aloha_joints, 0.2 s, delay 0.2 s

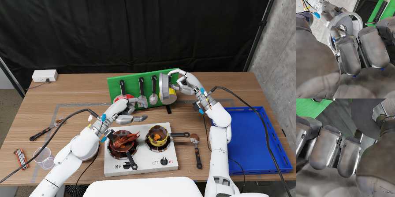R joints -37 -2 15 -75 -4 34 45, 618 -115 327, 11 99 -10, -98 9 -18, 28, tips -62 -145 232, -59 -182 233, -30 -144 134, -9 -147 130, 10 -154 122. L joints 57 40 19 -117 4 -13 -8, 472 -9 291, 1 -92 -39, 98 -7 18, 34, tips -62 146 225, -61 190 225, -30 153 127, -9 155 124, 10 161 115. Camera -88 3 1013, 66 -3 -75, -4 -100 0
[1.002, 0.697, 0.326, -2.039, 0.072, -0.234, -0.136, 0.36, -0.062, 0.146, 0.225, -0.061, 0.190, 0.225, -0.030, 0.153, 0.127, -0.009, 0.155, 0.124, 0.010, 0.161, 0.115, -0.646, -0.043, 0.261, -1.304, -0.076, 0.593, 0.787, 0.29, -0.062, -0.145, 0.232, -0.059, -0.182, 0.233, -0.030, -0.144, 0.134, -0.009, -0.147, 0.130, 0.010, -0.154, 0.122]

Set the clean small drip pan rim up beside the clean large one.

[0.964, 0.675, 0.347, -2.029, 0.079, -0.210, -0.146, 0.39, -0.062, 0.147, 0.224, -0.061, 0.189, 0.225, -0.030, 0.153, 0.127, -0.009, 0.155, 0.124, 0.010, 0.161, 0.115, -0.645, -0.043, 0.262, -1.303, -0.077, 0.594, 0.786, 0.00, -0.062, -0.145, 0.232, -0.059, -0.182, 0.233, -0.030, -0.144, 0.134, -0.009, -0.147, 0.130, 0.010, -0.154, 0.122]
